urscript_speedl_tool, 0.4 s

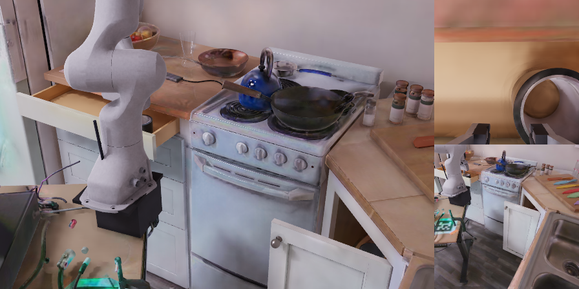R -329 877 1767, 0 100 2, 85 1 -52, 34. Camera 856, 0 50 87, 100 0 0

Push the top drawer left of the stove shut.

speedl(in_tool([-0.145, 0.001, 0.005, 0.00, 0.04, 0.00]), a=5)
rq_move(142)
